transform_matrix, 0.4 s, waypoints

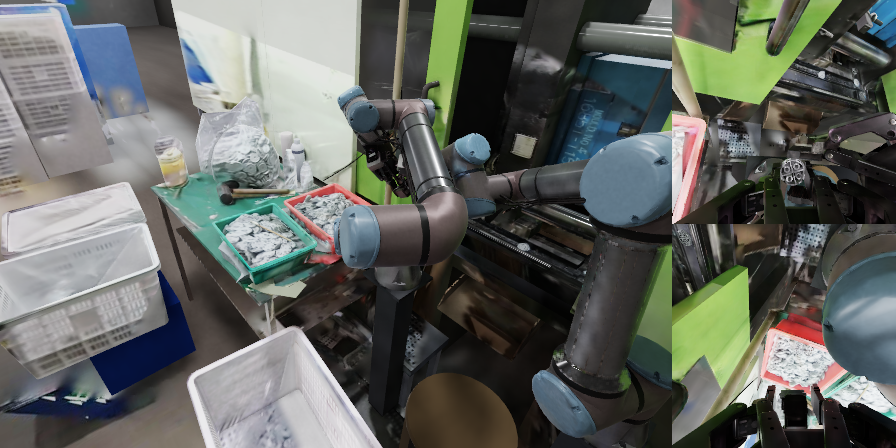R 57 378 285, 7 74 -67, -94 -17 -28, 42. L 54 386 288, 32 -39 -86, 3 -91 42, 29. Camera -730 -274 823, 52 65 -56, 78 -63 0
right matrix: 0.322 -0.944 0.069 0.057 -0.648 -0.166 0.743 0.378 -0.690 -0.284 -0.665 0.285; gripper: 0.042
left matrix: 0.946 0.034 0.323 0.054 0.166 -0.905 -0.391 0.386 0.279 0.423 -0.862 0.288; gripper: 0.029

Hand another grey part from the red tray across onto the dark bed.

right matrix: 0.321 -0.945 0.068 0.058 -0.650 -0.167 0.741 0.381 -0.689 -0.282 -0.668 0.285; gripper: 0.018
left matrix: 0.943 0.031 0.332 0.054 0.166 -0.908 -0.384 0.386 0.290 0.417 -0.862 0.288; gripper: 0.018
